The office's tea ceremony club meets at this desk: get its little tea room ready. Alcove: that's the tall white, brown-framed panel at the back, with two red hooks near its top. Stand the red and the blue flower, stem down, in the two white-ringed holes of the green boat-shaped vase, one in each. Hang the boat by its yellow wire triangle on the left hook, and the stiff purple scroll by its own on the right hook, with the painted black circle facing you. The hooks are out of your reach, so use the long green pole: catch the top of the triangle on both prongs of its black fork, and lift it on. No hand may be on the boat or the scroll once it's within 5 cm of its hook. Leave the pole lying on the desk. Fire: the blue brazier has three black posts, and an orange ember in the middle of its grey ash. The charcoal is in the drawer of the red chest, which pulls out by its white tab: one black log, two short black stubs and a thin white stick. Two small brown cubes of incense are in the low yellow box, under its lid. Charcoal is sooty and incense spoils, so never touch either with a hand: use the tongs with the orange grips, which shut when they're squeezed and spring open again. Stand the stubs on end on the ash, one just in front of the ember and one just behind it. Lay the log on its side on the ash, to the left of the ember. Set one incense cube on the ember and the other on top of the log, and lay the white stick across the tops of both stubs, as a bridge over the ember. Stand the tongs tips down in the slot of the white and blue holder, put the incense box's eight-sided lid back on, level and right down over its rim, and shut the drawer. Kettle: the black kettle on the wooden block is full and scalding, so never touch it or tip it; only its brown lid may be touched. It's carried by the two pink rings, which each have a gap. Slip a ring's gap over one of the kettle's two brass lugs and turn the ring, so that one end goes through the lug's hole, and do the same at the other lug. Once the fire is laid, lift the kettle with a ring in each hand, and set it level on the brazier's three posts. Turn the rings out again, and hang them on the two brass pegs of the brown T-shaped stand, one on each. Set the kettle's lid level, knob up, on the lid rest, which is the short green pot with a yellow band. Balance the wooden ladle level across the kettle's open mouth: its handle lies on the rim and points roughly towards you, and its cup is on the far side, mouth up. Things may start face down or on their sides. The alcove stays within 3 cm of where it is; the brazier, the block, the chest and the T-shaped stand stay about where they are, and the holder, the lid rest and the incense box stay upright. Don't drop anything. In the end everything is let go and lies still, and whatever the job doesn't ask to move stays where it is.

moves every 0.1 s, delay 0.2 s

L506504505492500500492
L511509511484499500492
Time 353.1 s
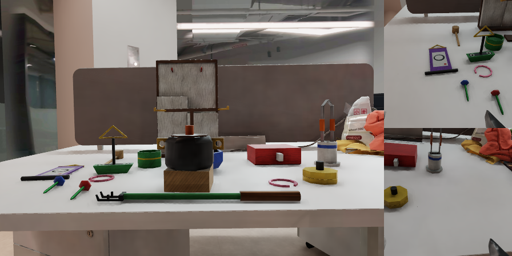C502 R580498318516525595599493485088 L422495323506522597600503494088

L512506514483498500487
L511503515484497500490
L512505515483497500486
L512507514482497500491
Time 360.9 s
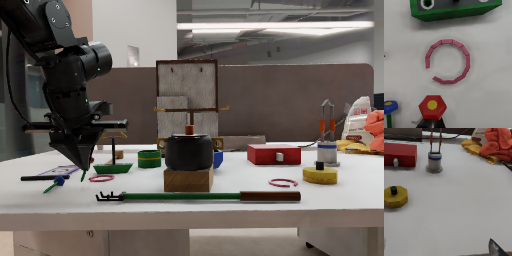C502 R580498318516525595599493485088 L450519362499589545600501500004

L499488521520500500498
L499487521520500500498
L498487520520500500498
L498486520520499500498
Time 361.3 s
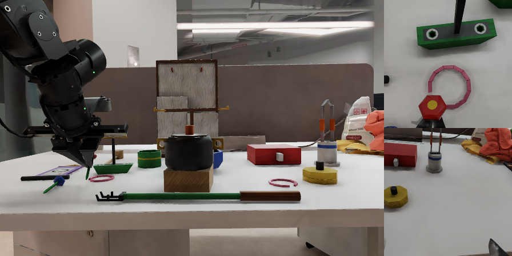C502 R580498318516525595599493485088 L449519367499578563600501501004

L498487520520499500498
L498488519519499500498
L498488518518499500498
L497487516517499500498
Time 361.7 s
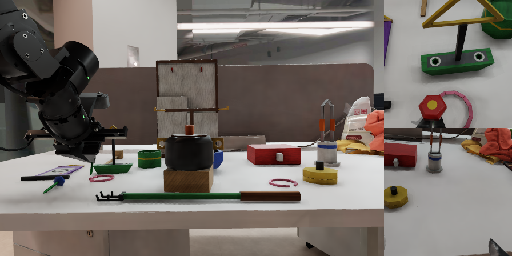C502 R580498318516525595599493485088 L448517372498563578600501501004

L497488515515499500498
L498489511510500500498
L498489510510500500498
L498491510512500500498
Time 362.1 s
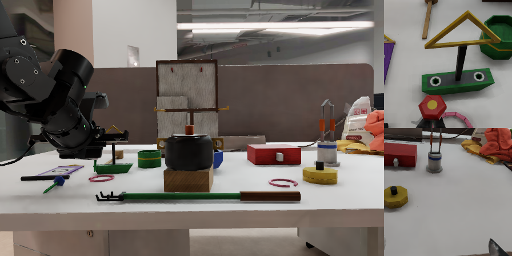C502 R580498318516525595599493485088 L448516376498550586600501501004

L498491511513499500498
L498488512514499500498
L498488509510499500498
L499490505506499500498
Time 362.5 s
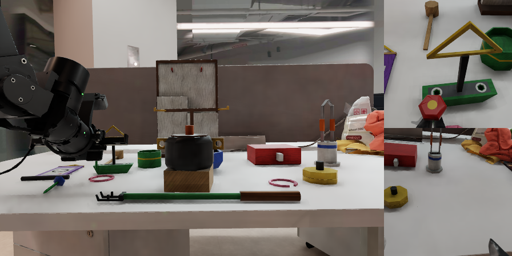C502 R580498318516525595599493485088 L448516378498541591600501501004

L499492503504499500498
L498493503503499500498
L499493503503500500498
L499494502
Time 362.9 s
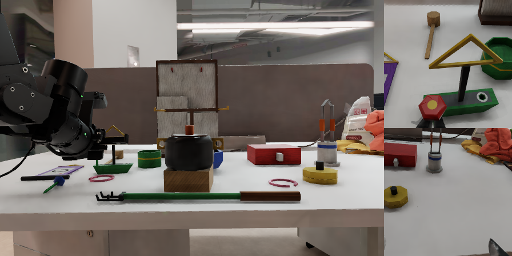C502 R580498318516525595599493485088 L447515380498537593600501502004

L500495502
L500497501
hold
hold
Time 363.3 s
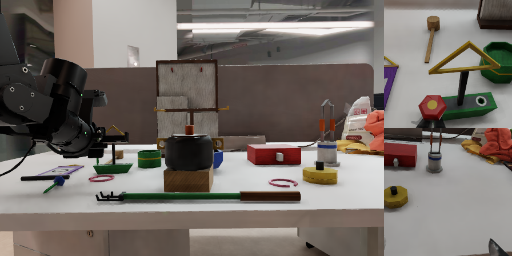C502 R580498318516525595599493485088 L448514380498535594600501502004

hold
L500500506
L499501512
L499502516
L500504514500500500498
L501504508
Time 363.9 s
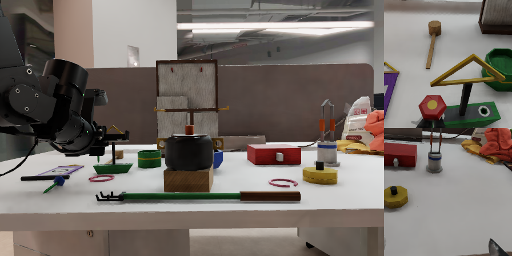C502 R580498318516525595599493485088 L447513383497533594600501503004

L501504504
L501503503
L501505502
L501507502
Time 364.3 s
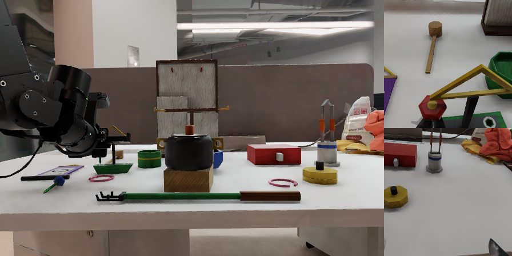C502 R580498318516525595599493485088 L447514386497533594600501503004

L501505501
L501505501
L501506501
L501507500
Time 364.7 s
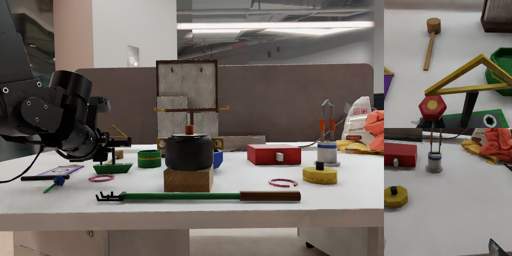C502 R580498318516525595599493485088 L447516387497533594600501503004

L501504500
hold
hold
hold
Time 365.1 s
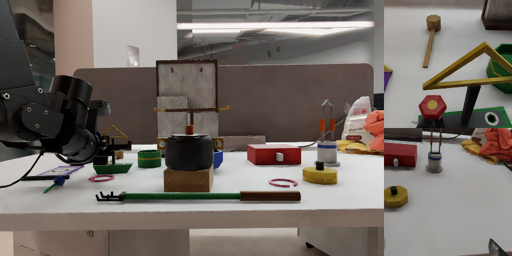C502 R580498318516525595599493485088 L447518387497533594600501503004

L500501500499500500518
L500501500499500500518
L501501500499500500512
hold
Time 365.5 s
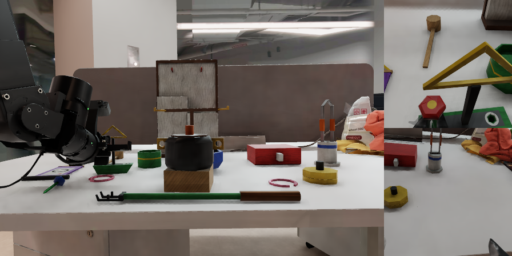C502 R580498318516525595599493485088 L447518387497533594600501503013

hold
hold
hold
hold
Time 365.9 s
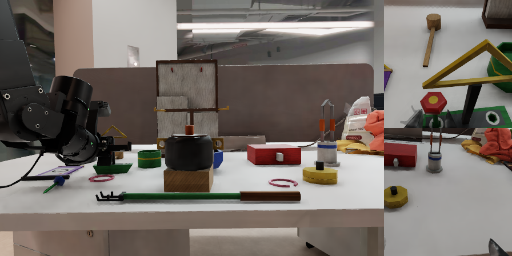C502 R580498318516525595599493485088 L447518387497534594600501503020

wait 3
L500496490
L500493480
L500491473496500500500
L498490470491500499500
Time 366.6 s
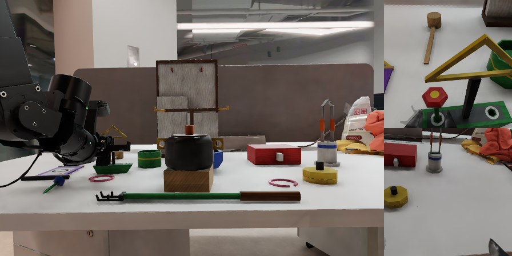C502 R580498318516525595599493485088 L447518384497535594600502502020

L495496476484500499500
L494505482479500500500
L494510484476501500500
L493510483476500500500
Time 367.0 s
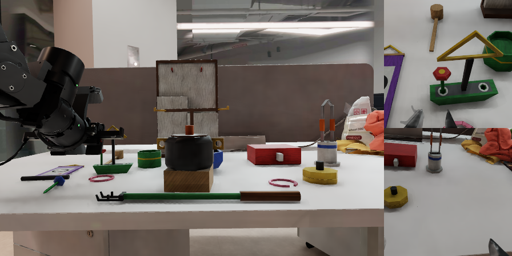C502 R580498318516525595599493485088 L446513375498546589600501502020

L493509483476500499500
L493509482476501499500
L494508482476501499505
L494507482476500500505
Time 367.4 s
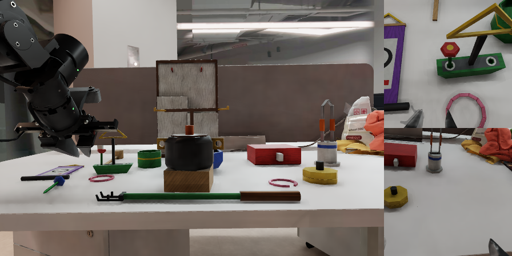C502 R580498318516525595599493485088 L444514371498569573600501501020

L493507481476500500500
L493509480475501500500
L493509479475501500500
L493508479475501500500
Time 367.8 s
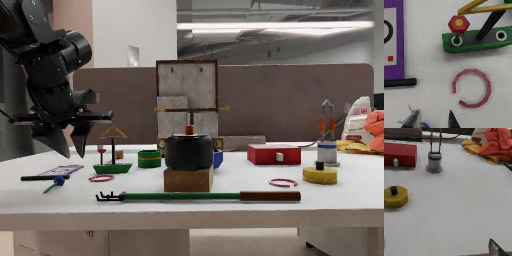C502 R580498318516525595599493485088 L442515367499586551600501501024

L493507480477500500500
L494506481480501500500
L495505483483501500500
L496504485484501499500
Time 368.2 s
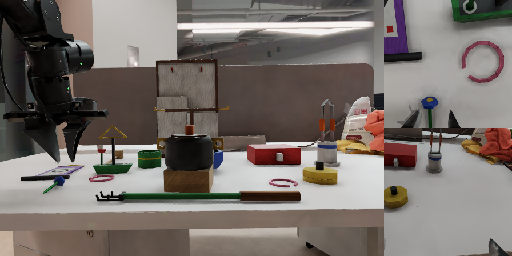C502 R580498318516525595599493485088 L439516362499597526600501501024

L496504486484501499500
L496504486484501500500
L497503487487501500500
L498503489492500500500
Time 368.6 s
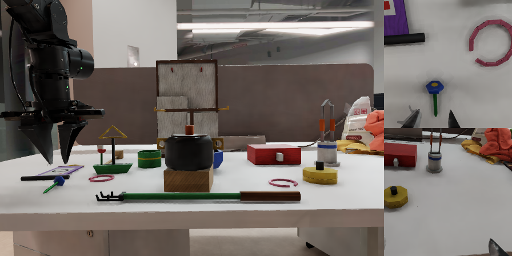C502 R580498318516525595599493485088 L438516359500600509600500500024

L499502493496500500500
L500502496
L500502496
L500502496
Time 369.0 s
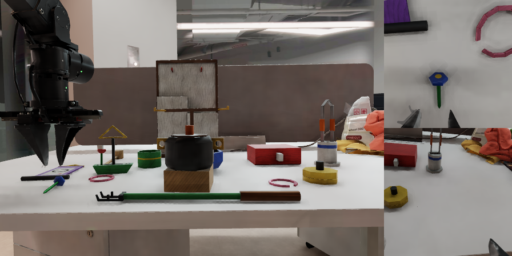C502 R580498318516525595599493485088 L437516357499600502600501500024

L500502497
L500501498
hold
hold
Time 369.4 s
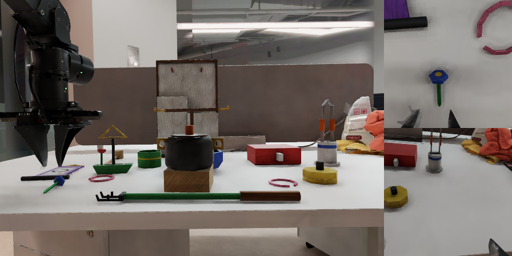C502 R580498318516525595599493485088 L437517356499600500600501500024

hold
L500508500
L500515500
L500517501
L501513502
L501510502
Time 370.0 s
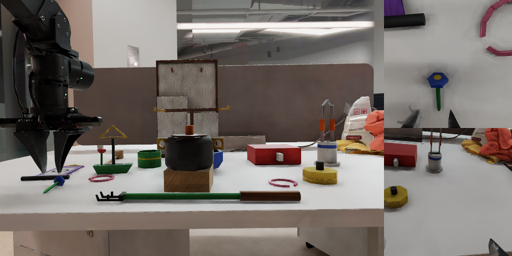C502 R580498318516525595599493485088 L437520356499600499600501500024

L500507501
L500507501
L500508502
L500509501
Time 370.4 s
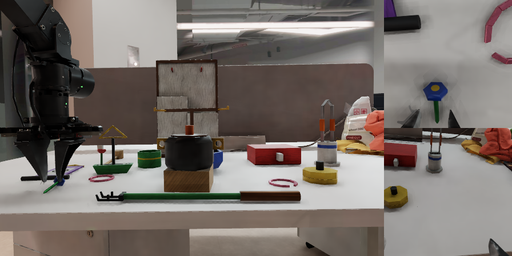C502 R580498318516525595599493485088 L437524356499600500600501500024

L500508501
L500505501
L500502501
hold
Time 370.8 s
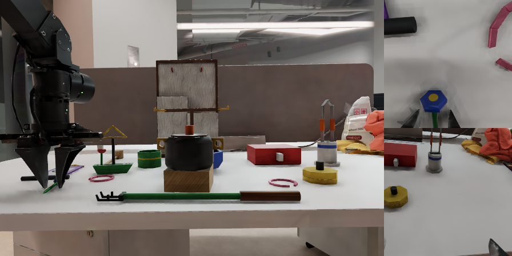C502 R580498318516525595599493485088 L437526356499600500600501500024

hold
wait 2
L500501501500500500476
L500501501500500500476
L500500500500500500489
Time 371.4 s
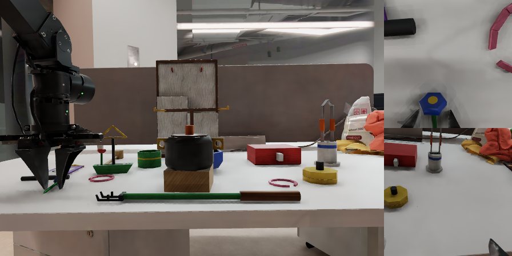C502 R580498318516525595599493485088 L437527356499600500600501500018

hold
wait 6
L501484502502500500497
L502469503505500500497
L507463508512501499497
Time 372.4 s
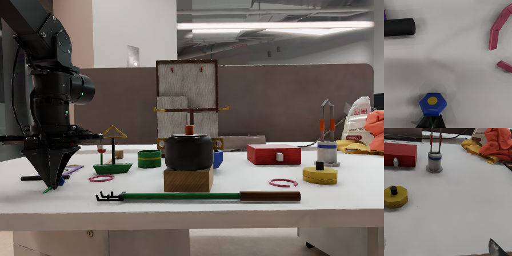C502 R580498318516525595599493485088 L437526356499600500600501500004

L511467512518501499497
L512476515521501500497
L511480517523501500497
L511483519524500499497
